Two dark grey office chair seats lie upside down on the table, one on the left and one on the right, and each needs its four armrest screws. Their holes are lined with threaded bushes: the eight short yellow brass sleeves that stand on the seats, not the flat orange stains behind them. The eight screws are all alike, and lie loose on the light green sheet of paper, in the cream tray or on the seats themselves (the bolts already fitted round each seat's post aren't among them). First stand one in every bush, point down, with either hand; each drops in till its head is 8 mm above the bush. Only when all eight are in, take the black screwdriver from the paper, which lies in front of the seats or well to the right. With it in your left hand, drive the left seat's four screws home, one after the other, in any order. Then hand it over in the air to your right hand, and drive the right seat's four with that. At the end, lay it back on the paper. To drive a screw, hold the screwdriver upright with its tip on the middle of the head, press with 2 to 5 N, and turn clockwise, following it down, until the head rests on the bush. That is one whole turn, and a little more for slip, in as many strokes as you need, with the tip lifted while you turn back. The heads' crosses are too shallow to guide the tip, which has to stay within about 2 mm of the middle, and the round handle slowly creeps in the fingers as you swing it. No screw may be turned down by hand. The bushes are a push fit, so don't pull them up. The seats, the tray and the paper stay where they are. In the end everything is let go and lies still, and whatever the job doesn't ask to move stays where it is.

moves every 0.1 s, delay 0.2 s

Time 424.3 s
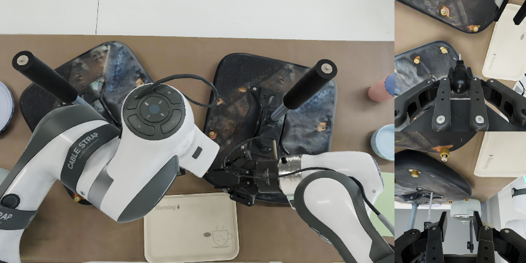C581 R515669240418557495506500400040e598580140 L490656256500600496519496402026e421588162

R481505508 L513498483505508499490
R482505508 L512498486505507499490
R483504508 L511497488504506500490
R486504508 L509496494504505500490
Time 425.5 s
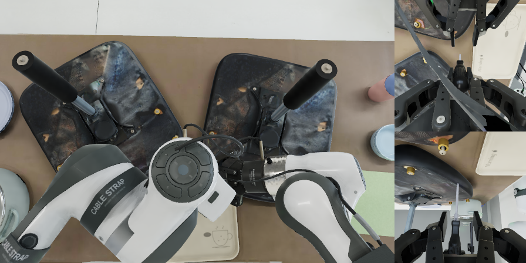C581 R508670240419558495506500400040e597580142 L497657241499600496506496400026e419585154

R491503508 L506496503504501499490
R491503508 L506495504504500499490
R492503507 L506494505505500499490
R494503505 L507494505505500499490
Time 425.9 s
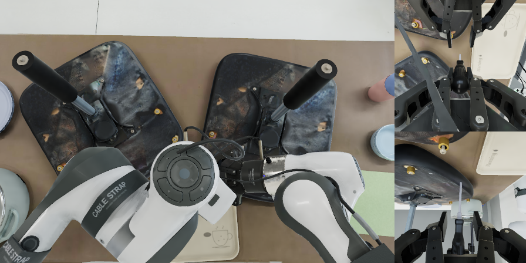C581 R507670241418558496505500400040e597580143 L497658240499600496506496400026e419585154

R497502503 L505495504504500500490
L503497502
L500499502
R502498499 L499500502
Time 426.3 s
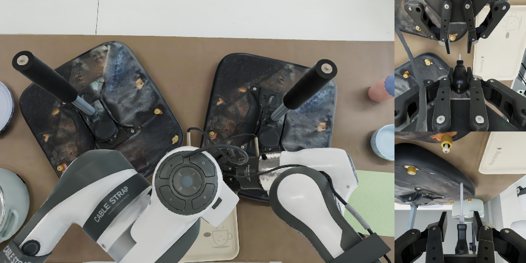C581 R505671242418557495505499400040e596581146 L499657241500600499504499400026e418584153

R502498498 L499500502
R502498498 L499501502
R502498498
R502498498
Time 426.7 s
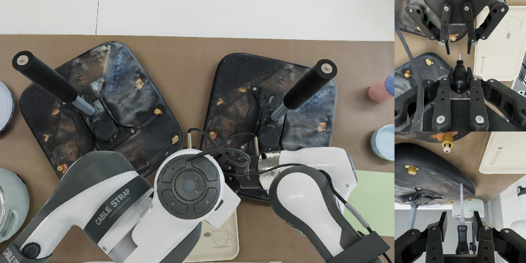C581 R505671243418557495505499400040e596581146 L499656241500600500505500400026e418584153

R502498498
R502498498
R502498498
R502499498
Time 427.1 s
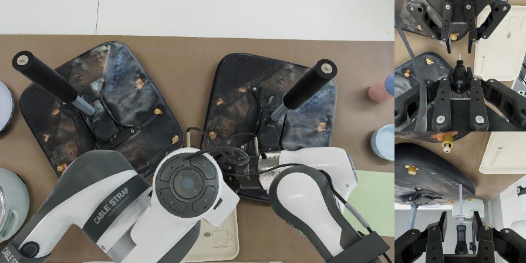C581 R505671243418557495505499400040e596581146 L499656242500600500505500400026e418584153

R502499498
R502500498
R502501498
R502502498
R502502498
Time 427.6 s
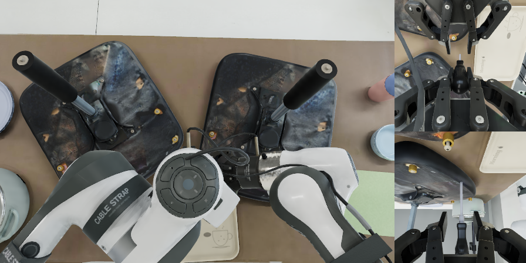C581 R505671243418557496505500400040e596581146 L499656241500600500505500400026e418584153

R502502498
R501501499
hold
hold
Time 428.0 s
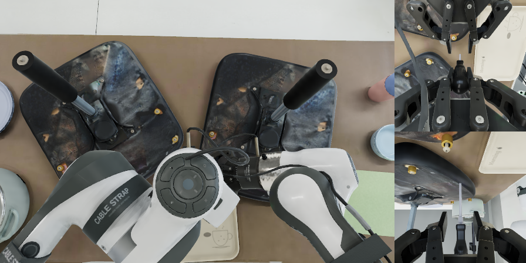C581 R505671242418557495505499400040e596581146 L499656242500600500505500400026e418584153

hold
R496503500
R492506500
R486510499
R481513499500500501500
R482512500
R482514502
R483514504
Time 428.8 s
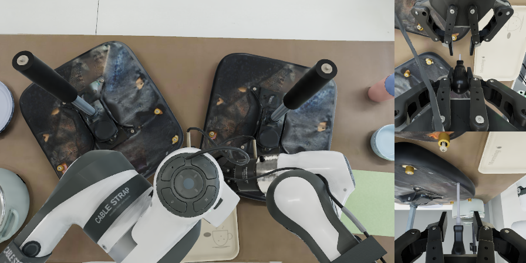C581 R504672241418557496504499400040e596581145 L499657242499600500505500400026e418584153

R484515505
R485513506
R485512506501499502500
R484511507501499502500
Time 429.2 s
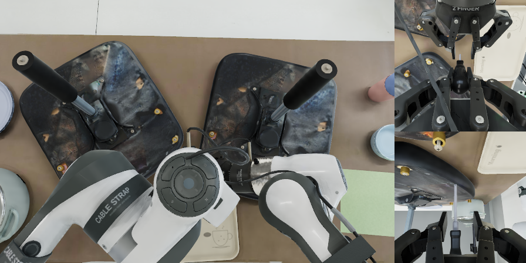C581 R501674240418557496504498400040e595581146 L499657242499600500505500400026e418584153

R485510507501499502500
R485510507
R485510507
R486509507
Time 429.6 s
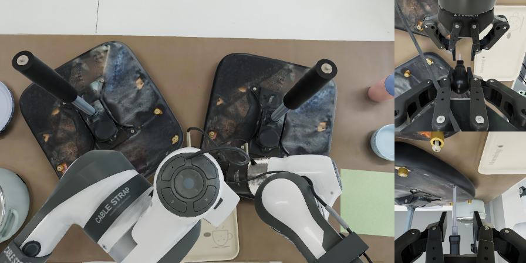C581 R500675240418557496503499400040e595581147 L499657242499600500505500400026e418584153

R486508507501498502500
R487507508501498502500
R488506508
R488506508
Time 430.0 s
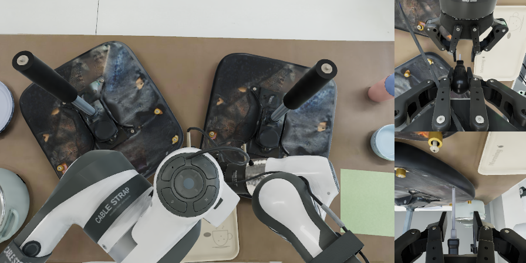C581 R499676240418557496503499400040e595582148 L499657242499600500505500400026e418584153

R488505509
R489505508
R492504507
R495503505
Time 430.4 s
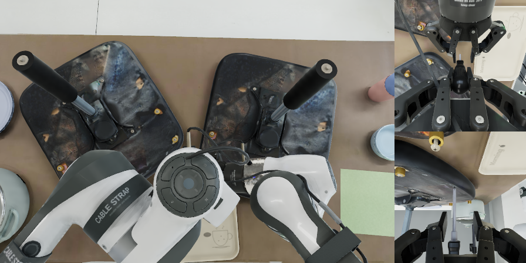C581 R497677240417556496504499400040e594582150 L499657242500600500505500400026e418584153

R499501502
hold
R502497498
R502497498
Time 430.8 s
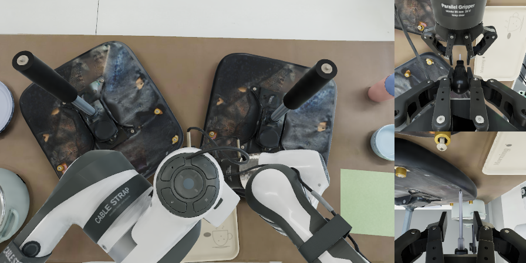C581 R495679242417555495505499400040e594583153 L499656242500600500505500400026e418584153

R502497498
R502498497
R502498497
R502498497
R502498497
R502498497
R502499497
R502500497
R503502497
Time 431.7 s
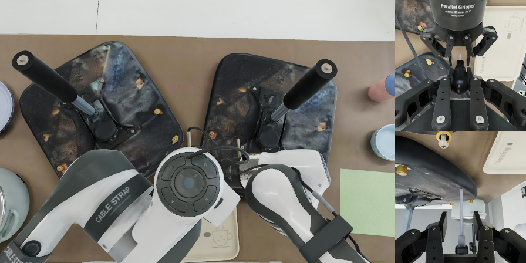C581 R495678242417555496505500400040e594583153 L499657242500600500505500400026e419585153

R502502497
R502501498
R501500500
hold
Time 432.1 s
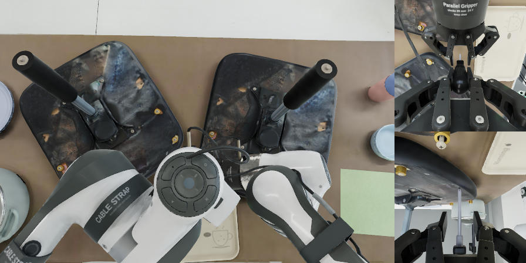C581 R496678242417555496505500400040e594583152 L499657242500600500505500400026e419585153

hold
hold
R500500501500500500460
R500500501500500500460
R500500501500500500461
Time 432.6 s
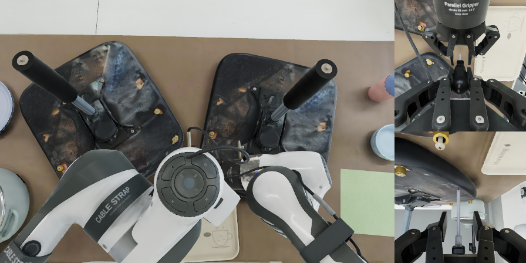C581 R496678241417555496505500400040e594583152 L499657242500600500505500400026e419585153

R500500501500500500476
R500500501500500500490
R500500500500500500495
R500500500500500500495
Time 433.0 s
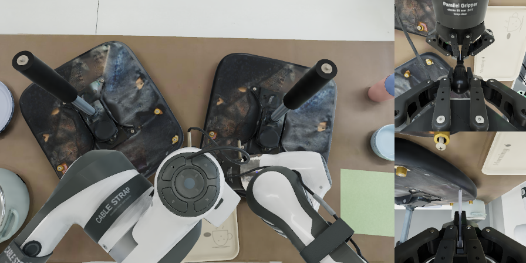C581 R496678242417556496505500400005e594583152 L499657242500600500505500400026e419585153

R500500500500500500495
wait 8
L499499500500500500535
L499499500500500500535
L499500500500500500535
L499500500500500500526
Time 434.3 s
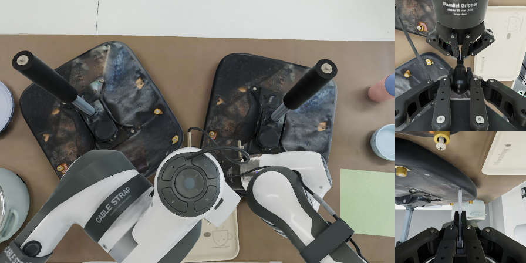C581 R496678242417556496505500400005e594583152 L499656242500600500505500400030e419585153

L500501499500500500514
hold
hold
hold
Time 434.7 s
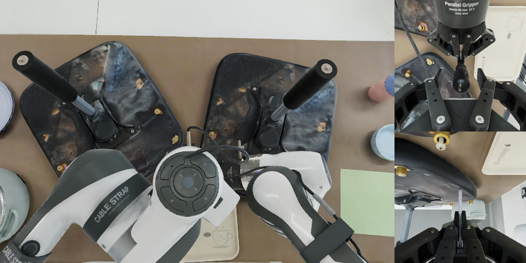C581 R496678242417556496505500400005e594583152 L499656242500600500505500400060e419585153

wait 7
L500502499500500496500
L501503499500500493500
L501506499501500485500
L501507498501500479500
L496507497502499475500
L492505495502499474500
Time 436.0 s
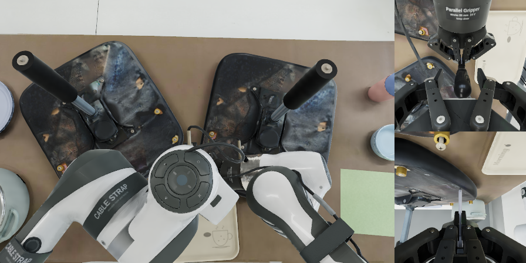C581 R496678242417556496505500400005e594583152 L501658243506600500504500400060e418584153

L491504493503498474500
L491504492503498474500
L492505492503498474500
L492505493503498474500
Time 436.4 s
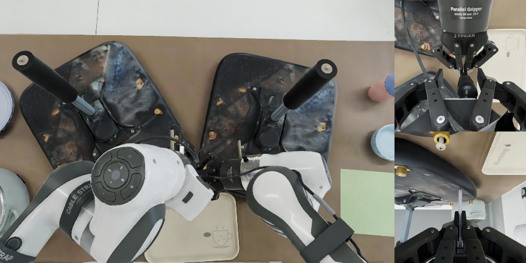C581 R496678242417556496505500400005e594583152 L502661244530595500504499400060e412582148

L492505494503498474500
L493506495503498475500
L494506495503498475500
L495505495503497475500
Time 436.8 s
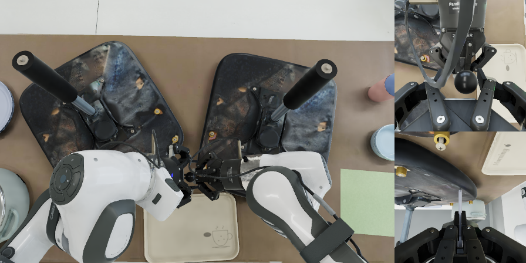C581 R496678242417556496505500400005e594583152 L502664243554584501503499400060e407581143

L495501496503497482500
L495500496503497486500
L496498496503497487500
L497497497503497487500
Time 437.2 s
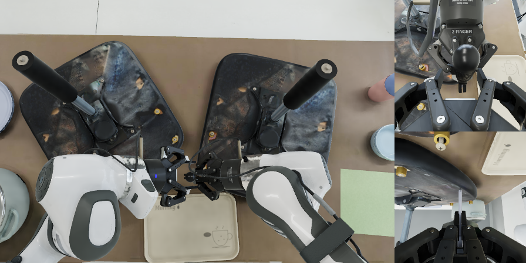C581 R496678242417556496505500400005e594583152 L502668243571570502503499400060e405581143

L496499497502498489500
L495500498502498492500
L496500498501498494500
L497498498501498496500
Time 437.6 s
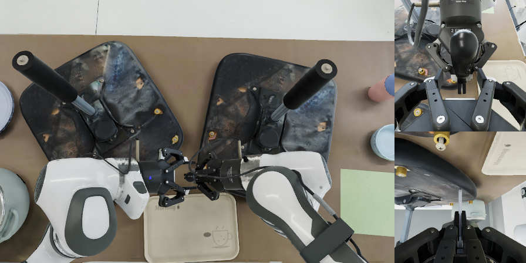C581 R496678242417556496505500400005e594583152 L502669242578563503504500400060e404581143

L498497498501498497500
L498496499501498497500
L498495499501498497500
L498495499501498497500
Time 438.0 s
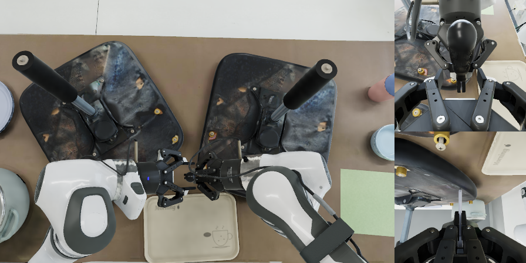C581 R496678242417556496505500400005e594583152 L502670242579561503504500400060e404581143

L498495499501498498500
L497496499
L497496499
L498496498
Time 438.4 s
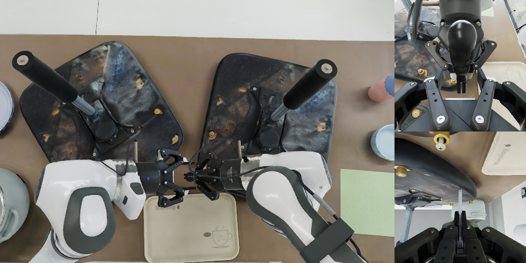C581 R496678242417556496505500400005e594583152 L502670242580560504504500400060e404581143

L498497498
L499498499
hold
hold
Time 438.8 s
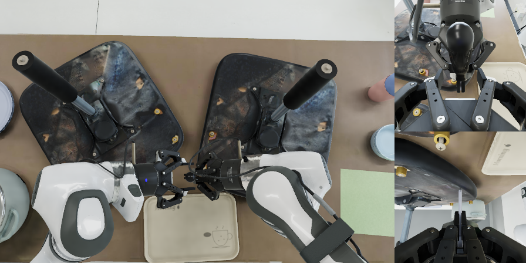C581 R496678242417556496505500400005e594583152 L501669242580559505505501400060e403581142

L501502501
L501502501
L501502501
L501501501
L501501501
L501501501
L501501501
L501501502
L501501502
L501501502
L501501502
L501501502
L501501502499500500460
L501501502499500500460
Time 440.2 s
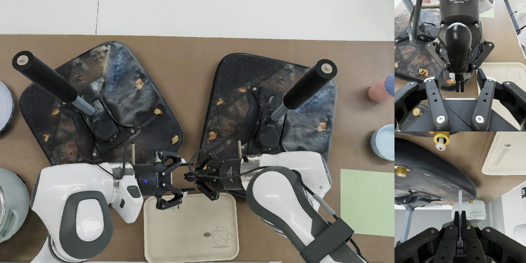C581 R496678242417556496505500400005e594583152 L501669241580559505505501400060e403581142

L501501502499500500460
L501501502499500500460
L501501502499500500471
L501500502500500500480
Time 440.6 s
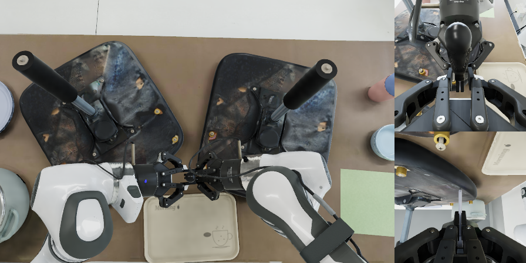C581 R496678242417556496505500400005e594583152 L501669241580559505505501400024e403581142

L501499501500500500486
L501499501500500500486
L501499501500500500486
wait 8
R499500499500500500540
R499500499500500500540
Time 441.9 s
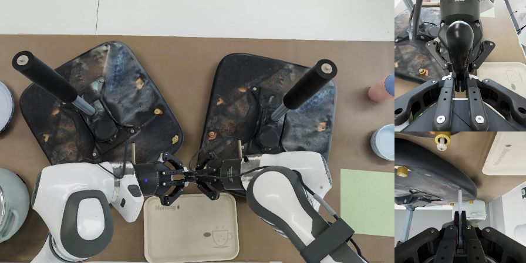C581 R496678242417556496505500400005e594583152 L501669242580559505505501400014e403581142

R499500499500500500540
R499500499500500500539
R500501500500500500527 L499501498
R500501500500500500515 L499501498
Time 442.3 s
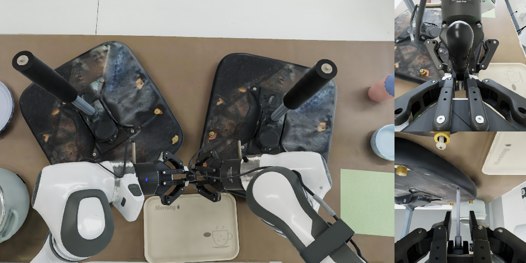C581 R496678242417556496505500400035e594583152 L501669242580559505506501400014e403581142

L499500498
L499500498
L499500498
L499500498
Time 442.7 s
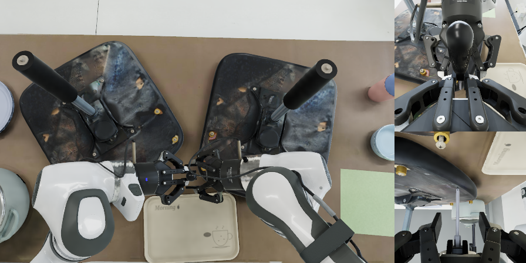C581 R496678242417556496505500400056e594583152 L501669242580559505506501400014e403581142

L499500498
L499500498
L499500498
L499500498
L499500498
L499500498
R507502501 L499500498
R514503501 L499500498
R526499502500500497500 L499500498
R537493502500500493500 L499500498
R537486499501499486500 L499499499
R534480496501499481500 L499499499
R524477494501499477500 L499499499
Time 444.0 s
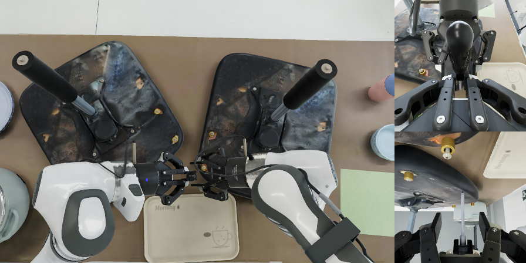C581 R501678244419558497504500400056e595582150 L501670242580560505505501400014e403581142

R517476494501499476500 L499499499
R511477496501499475500 L499499499
R508479498501499476500 L499499499
R506480500501500476500 L499498499
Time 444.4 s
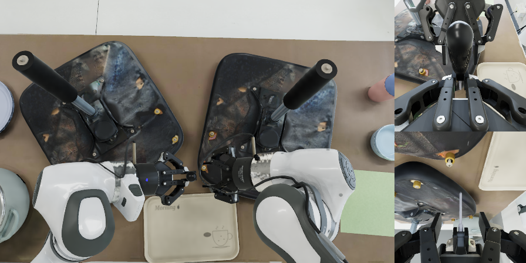C581 R508672242433575497504500400056e596581143 L501670242580560505505501400014e403581142

R506481502501500476500 L499498499
R505481503501500475500 L499498499
R504480504501500475500
R501480505501500475500
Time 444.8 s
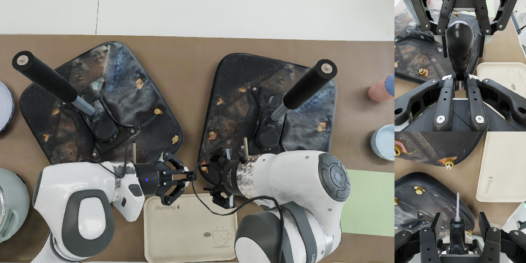C581 R509666241453588498505501400056e595580140 L501669242580560505505501400014e403581142

R498480507500500475500
R493481510500500475500
R489482512500501476500
R484486514499501482500
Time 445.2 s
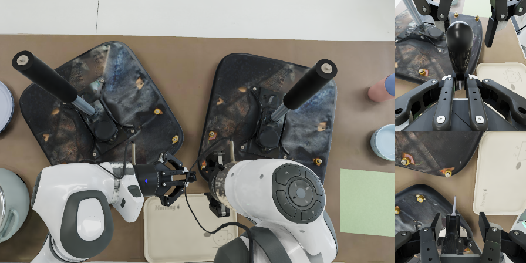C581 R509659239477597500505502400056e593581141 L501669242580559505505501400014e403581142

R483491515499501488500
R486495516499501492500
R492498516499501494500
R494500514500501496500
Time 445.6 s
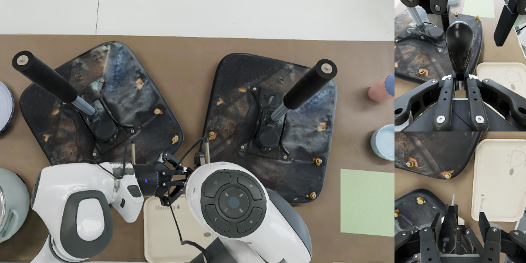C581 R504654238493600501506501400056e591582149 L501669242580559505506501400014e403581142

R495501512500502496500
R495502511500502496500
R496503510500502496500
R497504511501501497500
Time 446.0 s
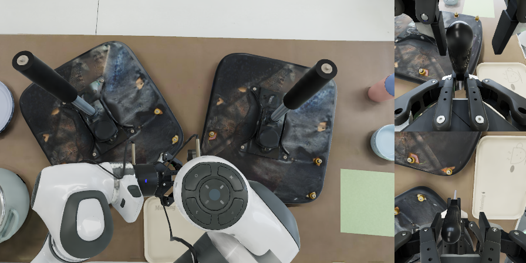C581 R501654239494600500506500400056e589584153 L501669242580559505506501400014e403581142

R499504512501501497500
R500504512501501497500
R500503513501501497500
R500503513501501497500
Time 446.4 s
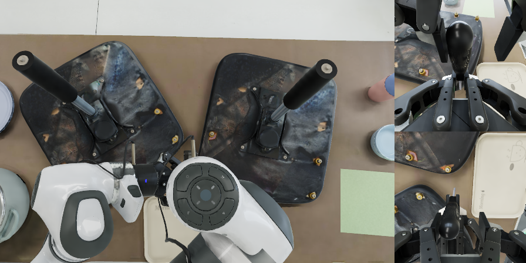C581 R499654238494600499506500400056e588584154 L501669242580559505506501400014e403581142

R501503513501502497500
R501503512501502497500
R502503512501502497500
R501502510
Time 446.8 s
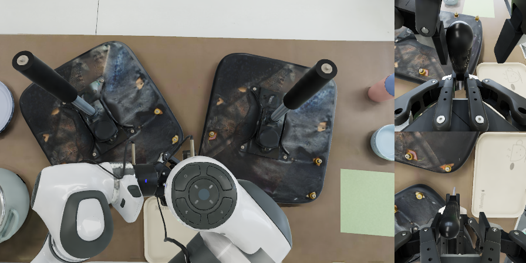C581 R499654239495600499506500400056e588585155 L501669242580559505506501400014e403581142

R500501506
R500500503
hold
hold
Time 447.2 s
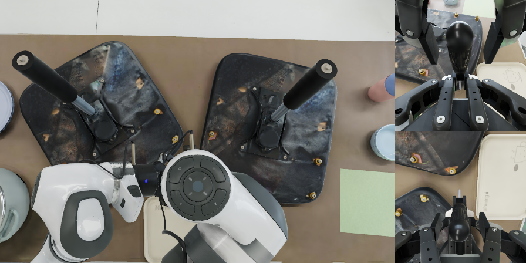C581 R499655242497600500505500400056e588585158 L501669242580559505506501400014e403581142

R501499498
R501499498
R502500499
R502500499
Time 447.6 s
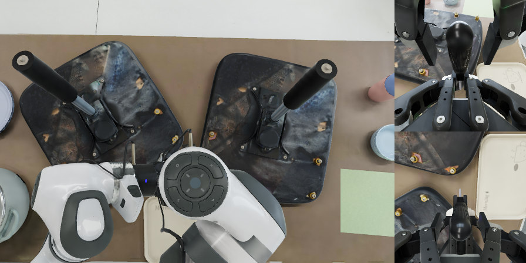C581 R499655242497600500505500400056e587586158 L501669242580559505505501400014e403581142

R503500499
R503500499
R503500499
R502500499
R502500499
R502500499
R502500499
R502500499
R502500499
R502500499
R502500499
R502500500
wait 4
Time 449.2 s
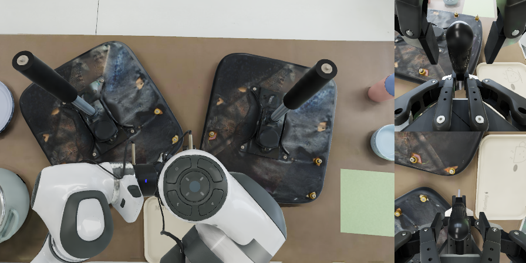C581 R499655241497600500505500400056e587586158 L501669242580559505505501400014e403581142

hold
hold
hold
hold
hold
R500500500500499499500
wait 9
